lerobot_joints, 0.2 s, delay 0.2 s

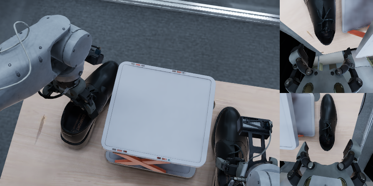R joints -56 -33 45 -122 -35 49 71, 387 -226 162, 40 6 -92, 4 -100 -4, 120. L joints 3 -65 4 -57 -3 9 -86, 470 211 160, -22 2 -98, -36 -93 6, 120. Camera 189 -7 1048, 36 6 -93, 16 -99 0
{"right_j1.pos": -56.2, "right_j2.pos": -32.9, "right_j3.pos": 45.3, "right_j4.pos": -122.2, "right_j5.pos": -35.4, "right_j6.pos": 49.1, "right_j7.pos": 70.6, "right_grip.pos": 99, "left_j1.pos": 3.2, "left_j2.pos": -64.8, "left_j3.pos": 4.4, "left_j4.pos": -56.7, "left_j5.pos": -3.4, "left_j6.pos": 8.8, "left_j7.pos": -86.0, "left_grip.pos": 99}

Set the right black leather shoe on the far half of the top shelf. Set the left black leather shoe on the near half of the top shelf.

{"right_j1.pos": -59.8, "right_j2.pos": -32.0, "right_j3.pos": 44.7, "right_j4.pos": -121.8, "right_j5.pos": -35.9, "right_j6.pos": 47.6, "right_j7.pos": 66.5, "right_grip.pos": 99, "left_j1.pos": 3.1, "left_j2.pos": -66.7, "left_j3.pos": 8.9, "left_j4.pos": -52.4, "left_j5.pos": -5.3, "left_j6.pos": 8.5, "left_j7.pos": -84.1, "left_grip.pos": 99}
